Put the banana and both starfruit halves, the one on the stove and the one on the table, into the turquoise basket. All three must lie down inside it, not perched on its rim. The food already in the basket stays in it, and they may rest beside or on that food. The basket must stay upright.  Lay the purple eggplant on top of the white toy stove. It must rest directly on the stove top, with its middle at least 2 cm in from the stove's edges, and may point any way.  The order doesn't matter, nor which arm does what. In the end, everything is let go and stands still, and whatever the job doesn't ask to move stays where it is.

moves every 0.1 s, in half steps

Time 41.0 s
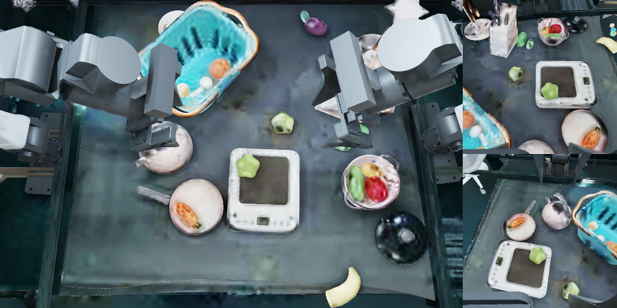C575 R540638299428569489487501599074 L482644302573569499495503400073

R538486505 L524504493499502503500
R579472511 L546506486500502504500
R617450516499500503500 L572544475501508532500
R642444519500500500500 L586592464501512560500
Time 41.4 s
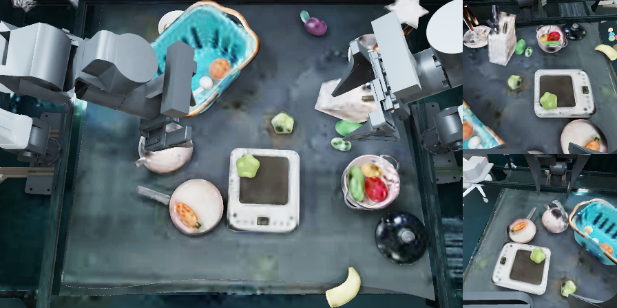C575 R550629300422562489487501599074 L491642300572570498494503400073

R624466516501500495500 L590632464504514572500
R596488512501500490500 L572656468503514575500
R546538507504500476500 L541636475502512557500
R511576503504500465500 L528604481501508537500
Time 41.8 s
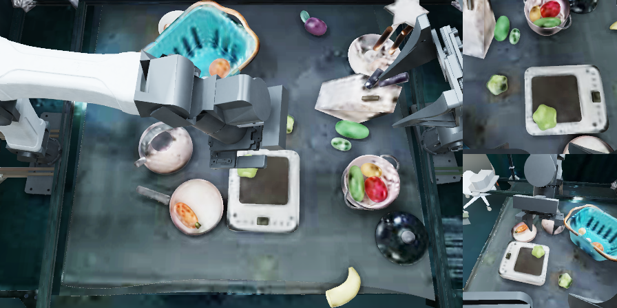C575 R562621302419557488487501599074 L510661296551586497489503401073

R497576499505500466500 L492576486500506528500
R500566500503500470500 L474560488500506523500
R505560501503500475500 L469550491499506522500
R511548503503500477500 L470548493499504522500
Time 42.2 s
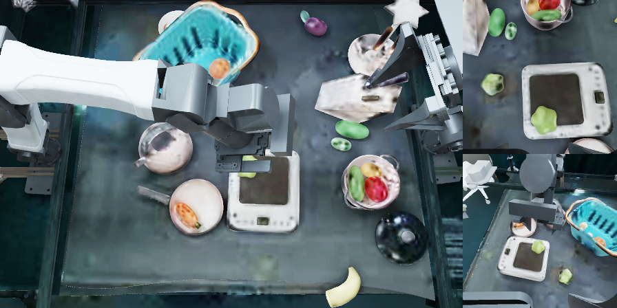C575 R560624302422561489487501599074 L511664296549587496488502401073

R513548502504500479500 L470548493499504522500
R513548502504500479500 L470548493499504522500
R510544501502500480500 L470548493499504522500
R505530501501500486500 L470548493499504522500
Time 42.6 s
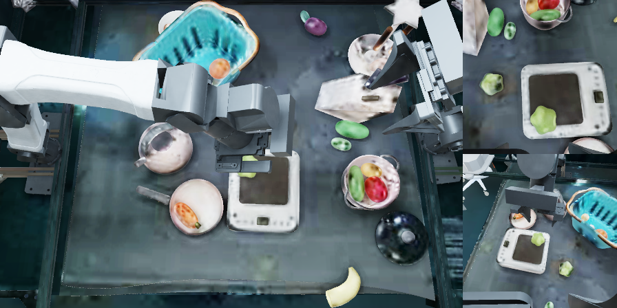C575 R562629302426567489487501599074 L511665295548587496488502401073

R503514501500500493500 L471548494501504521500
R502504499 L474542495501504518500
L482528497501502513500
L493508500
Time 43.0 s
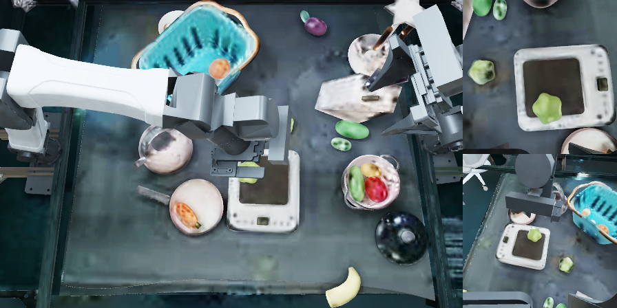C575 R562630302428569490487501599074 L507671295539592495486501401073

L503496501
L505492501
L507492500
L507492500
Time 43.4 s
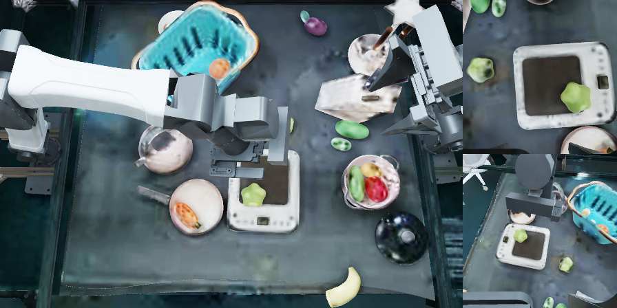C575 R562630302428569490487501599074 L507671295539592495486501401073

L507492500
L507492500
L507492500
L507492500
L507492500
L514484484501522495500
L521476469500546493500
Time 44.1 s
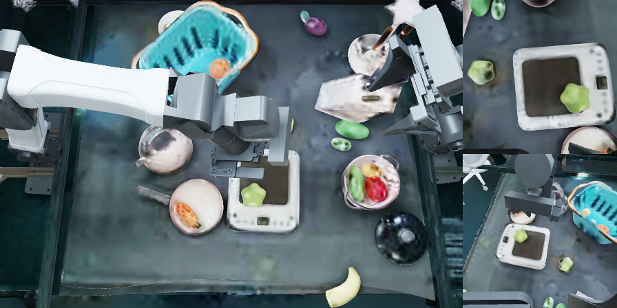C575 R562630302428569490487501599074 L508670294540591494482502402073

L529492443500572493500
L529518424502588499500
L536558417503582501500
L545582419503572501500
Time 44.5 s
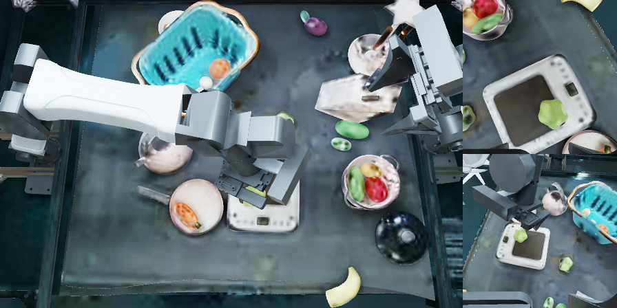C575 R562630302428569490487501599074 L514672283538590479447503415073

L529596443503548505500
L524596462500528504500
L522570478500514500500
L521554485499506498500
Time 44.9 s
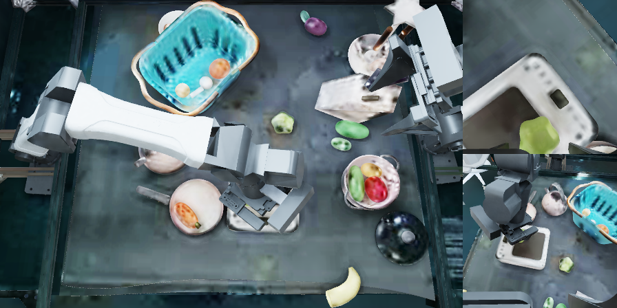C575 R562630302428569490487501599074 L516684277530592475435501424073

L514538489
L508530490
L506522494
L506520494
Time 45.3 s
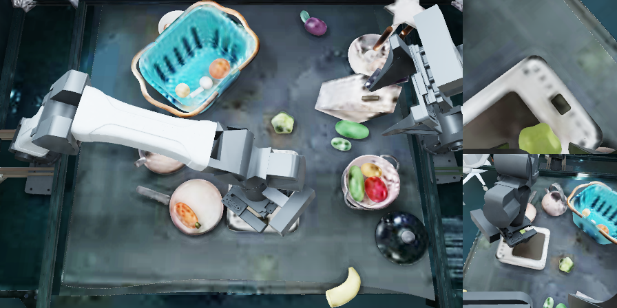C575 R562630302428569490487501599074 L517686276530592475434501425073

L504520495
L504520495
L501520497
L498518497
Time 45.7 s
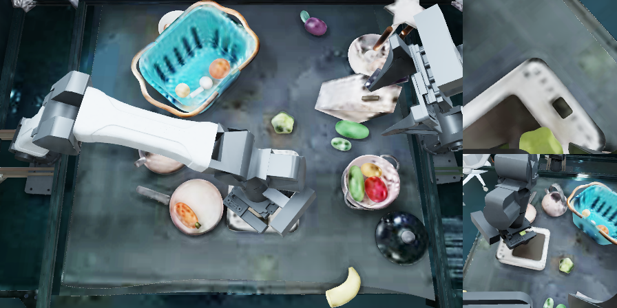C575 R562630302428568489487501599074 L518688275531592474434501425073

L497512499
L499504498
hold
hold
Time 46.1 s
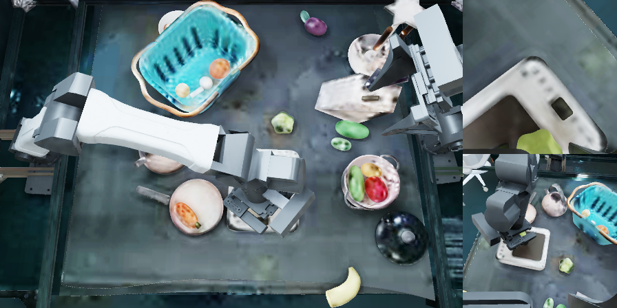C575 R562630302428568489487501599074 L518689275530592474433501425073

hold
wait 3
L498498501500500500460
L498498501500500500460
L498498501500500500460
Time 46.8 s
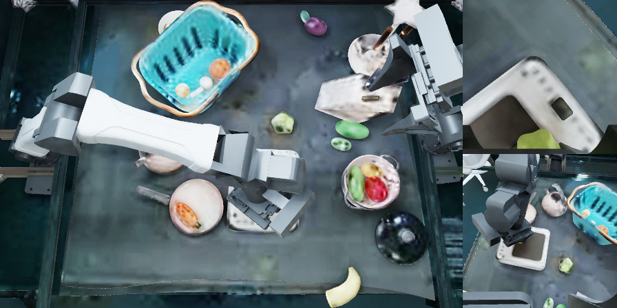C575 R562630302428568489487501599074 L518689275530592474433501425045

L498498501500500500460
L498498501500500500460
L498498501500500500460
L498498501500500500460
L494446509500502496490
L488396514499502491490
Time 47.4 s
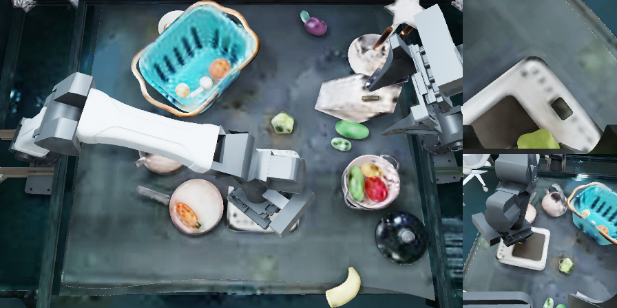C575 R562630302428568489487501599074 L517689275530592474433501426044

L470362544499504491490
L458330570498504489490
L442340605501504490490
L427372631502502496490
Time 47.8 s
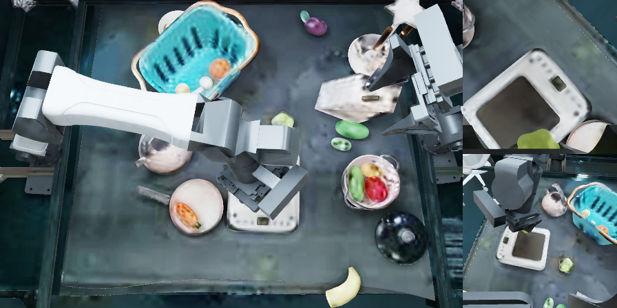C575 R562630302428568489487501599074 L513672284532591473431503427044

L412412644
L399446643505504509490
L397464639506506510490
L404464635504508507490
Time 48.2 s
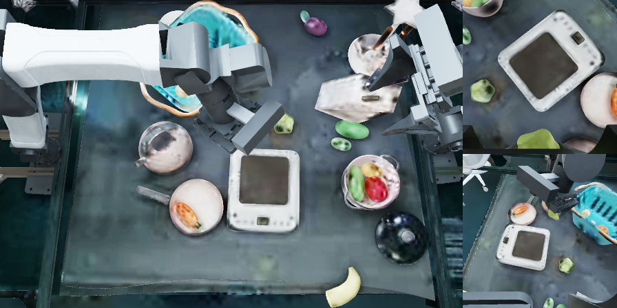C575 R562630302428568489487501599074 L501665308531592475433502426044

L410466634507510503490
L413470635505510501490
L425506634507510503490
L438538633507508508490
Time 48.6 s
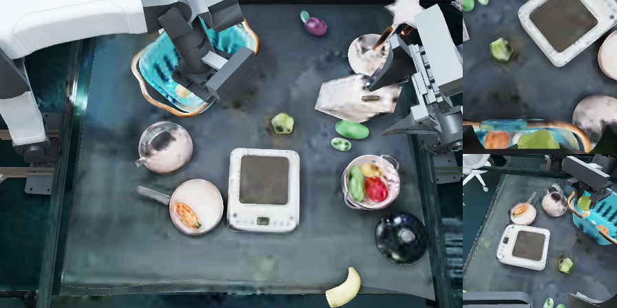C575 R562630302428568489487501599074 L490666332529593477433503426044

L444564628507508508490
L454576624509508506490
L467604607508506505490
L480620594508504502490
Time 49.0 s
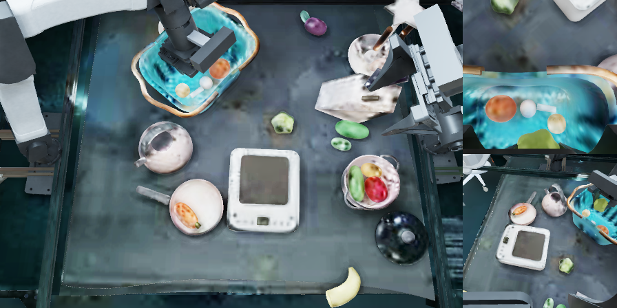C575 R562630302428568489487501599074 L481679349524594477433499426044

L493610565509504499490
L503592547510502497490
L509562534509502495490
L509544530508500498490
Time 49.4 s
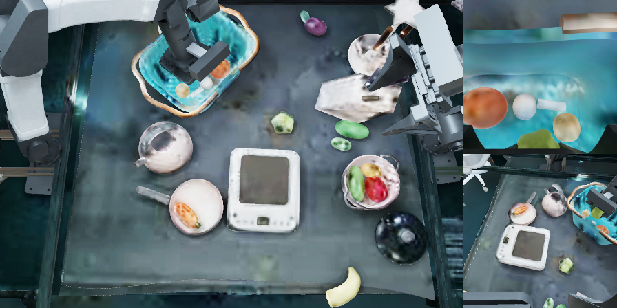C575 R562630302428568489487501599074 L478694352521595476431497428044

L508526528508498498490
L506514525506498499490
L502506522506498499490
L499504522504496500490
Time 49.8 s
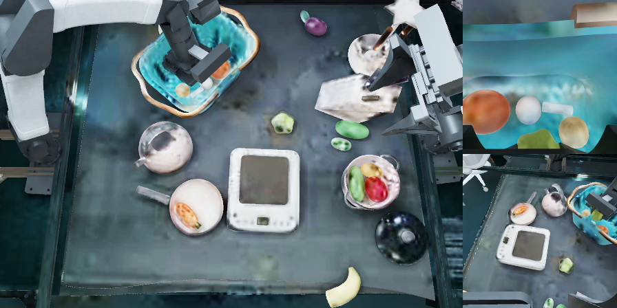C575 R562630302428568489487501599074 L479696353523595477431499428044

L498504520505496501490
L497504518
L496504516
L498504513
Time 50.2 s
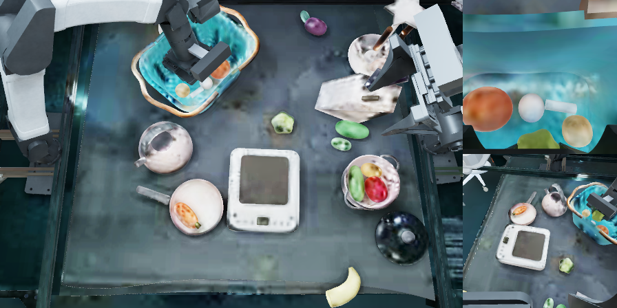C575 R562630302428568489487501599074 L479697354523595478431499427044

L499500510
L501498506
L502496503
L504496502
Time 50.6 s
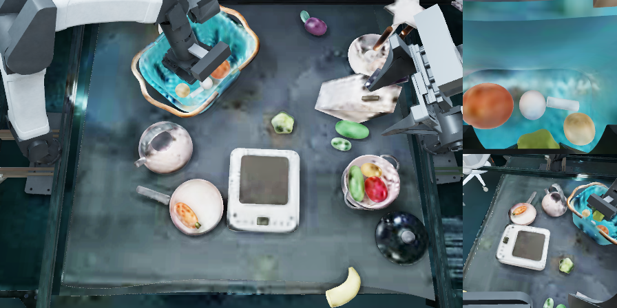C575 R562630302428568489487501599074 L479697355522595479432499427044

L504496502
L504496502
L504496500
L503496501
L503496501
L503496501
L503496501
L503496501499500498519
L503496501499500498519
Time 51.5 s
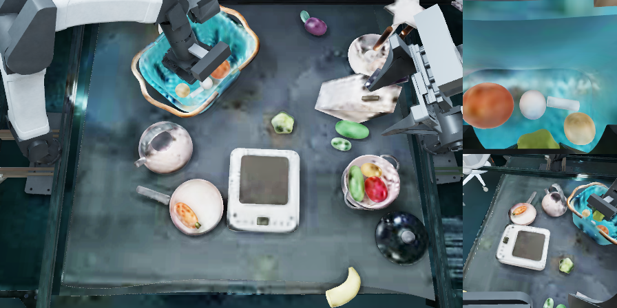C575 R562630302428568489487501599074 L479697355522595479432500427052

L503496501499500498519
hold
hold
hold
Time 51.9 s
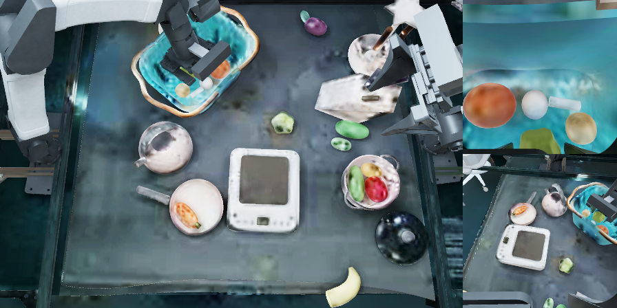C575 R562630302428568489487501599074 L479697356522595479432500427062

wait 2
L502452499501494495500
L504404500501488490500
L502366492500478488512
L495340480495470489512
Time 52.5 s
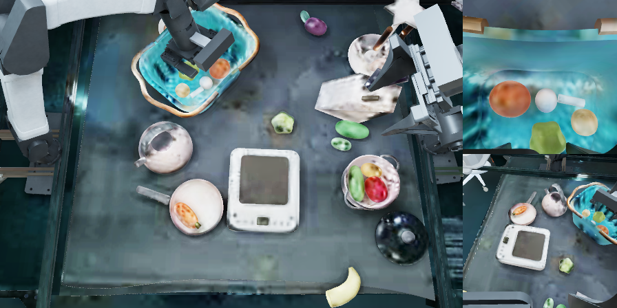C575 R562630302428568489487501599074 L482687358528595483436505423071

L501332460493464488507
L509342441488460488500
L536388420482458494500
L561428400478458499500
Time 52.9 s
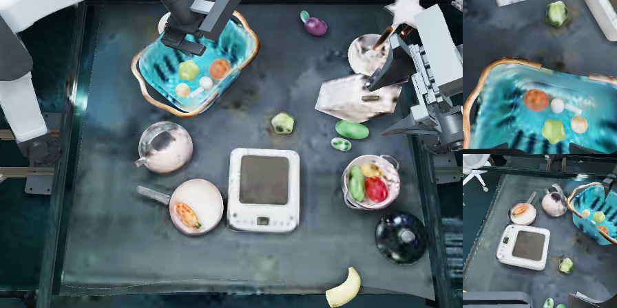C575 R562630302428568489487501599074 L489663355541591490452512413075

L588456391481460495500
L603482396484458496500
L607514402484456496500
L616526413489454493500
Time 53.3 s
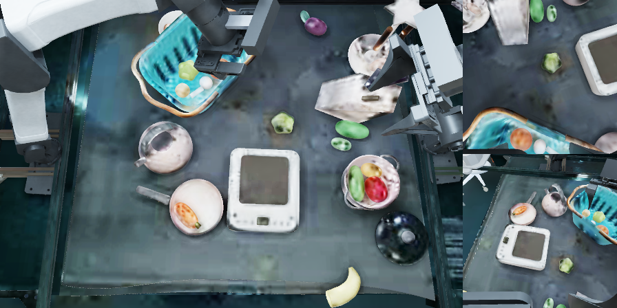C575 R562630302428568489487501599074 L506658338547588490466507406075

L616554421489452490500
L611576425491450489500
L595596437490448487500
L582612450488448488500
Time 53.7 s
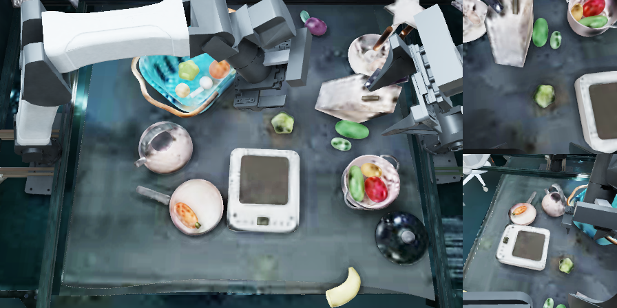C575 R562630302428568489487501599074 L521666327552585495482505402075

L552608466491458496500
L537594475493470500500
L519560486497482499500
L510534489499488498500
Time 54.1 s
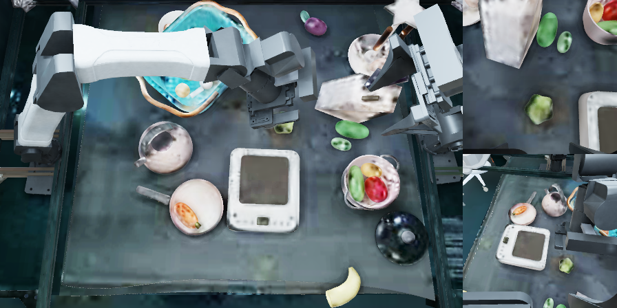C575 R562630302428568489487501599074 L527679323553585500498501400075

L504522491500494500500
L499522491
L495524489
L494524490
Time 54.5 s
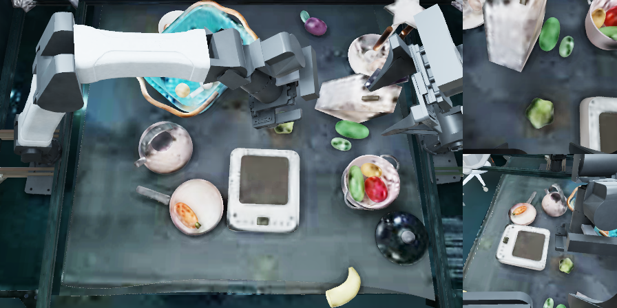C575 R562630302428568489487502599074 L528679323555584501500501400075

L494522490
L493518492
L496510498
L498508501
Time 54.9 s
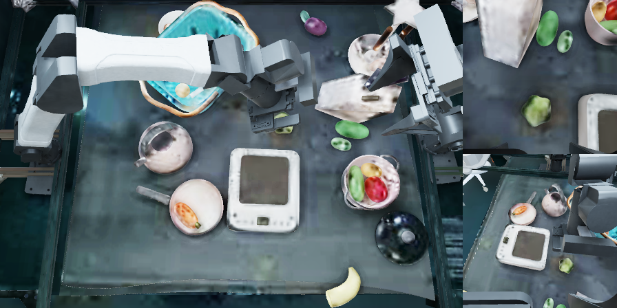C575 R562630302428568489487502599074 L527682322553585501501501400075

hold
hold
hold
hold
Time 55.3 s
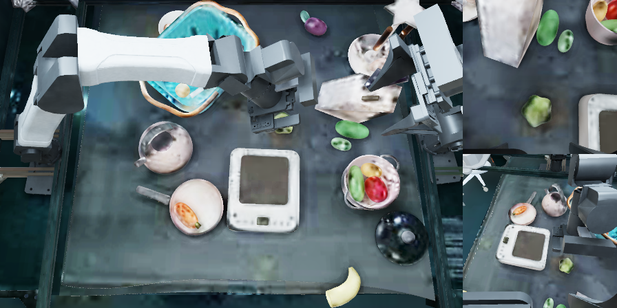C575 R562630302428568489487502599074 L527682322553585501501501400075

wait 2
L521502504501500495500
L542504507501500490500
L558530507501500490500
L568544508501502490500
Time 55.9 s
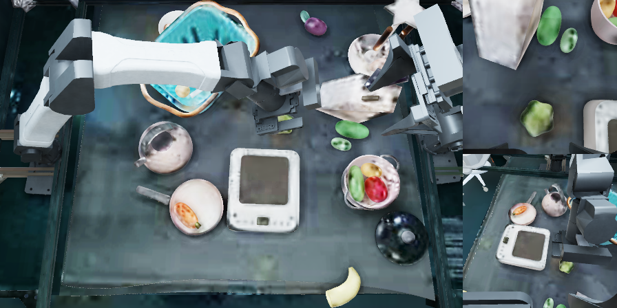C575 R562630302428568489487502599074 L531689322552585501501501400075

L565538507501502490500
L559528504501502490500
L550508502503502489500
L545492501502502487500
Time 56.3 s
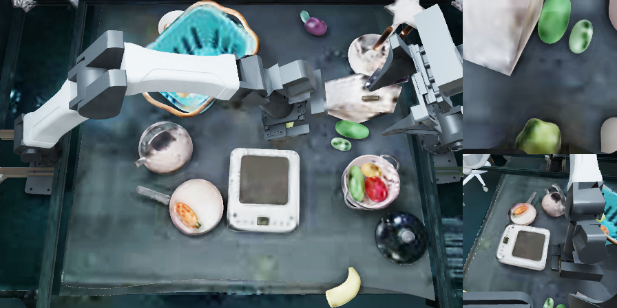C575 R562630302428568489487502599074 L536699323551586501501501400075

L528492500502502492500
L512500497501502497500
L507500496
L507500496
L507500496
L507500496
L507500496
L507498496
L507498496
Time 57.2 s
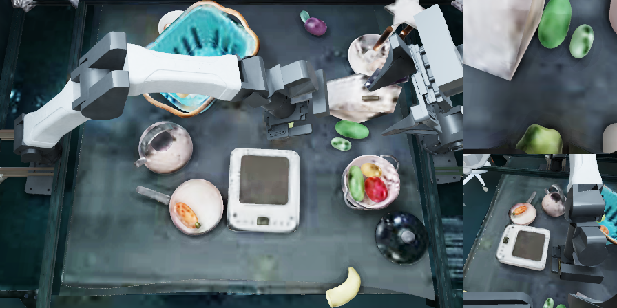C575 R562630302428568489487502599074 L537699323552585501501501400075

L505498497
L502498496
L502500496
hold
hold
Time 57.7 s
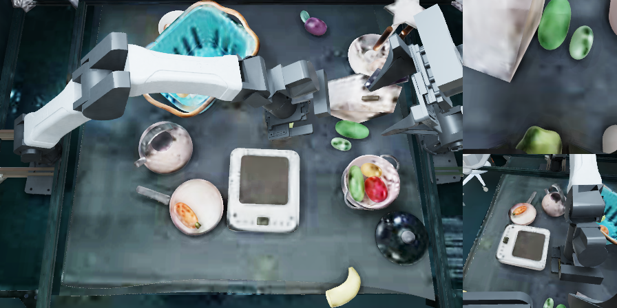C575 R562630302428568489487502599074 L537699323552585501500501400074

hold
hold
L501500497499500498460
L502500499499500498460
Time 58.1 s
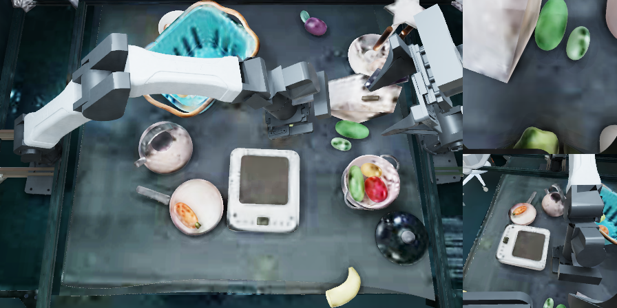C575 R562630302428568489487502599074 L538699322552585501500501400061

L499500503500498500460
L494502509501498502460
L494500509501498502460
L494500509501498502460
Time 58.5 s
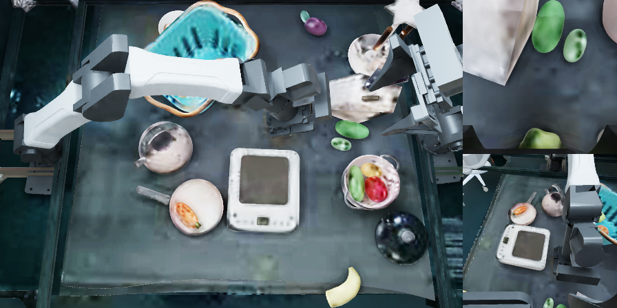C575 R562630302428568489487502599074 L538699321553585501499501400044

L494500509501498502460
L491446508501498497490
L486392508500496493490
L464354515501490495490
L445318522501482497490
L421304532501472497490
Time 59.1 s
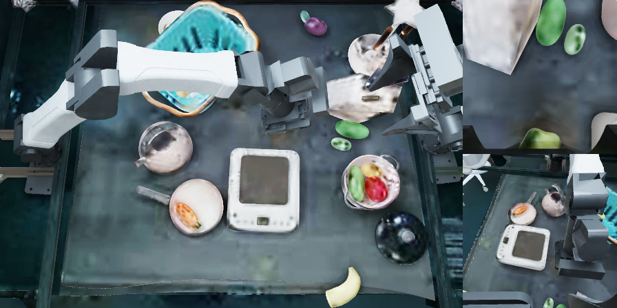C575 R562630302428568489487502599074 L533691322550587502503501400044

L400310540501464497490
L375334545498458501490
L359366548497454507490
L348404550495450510490
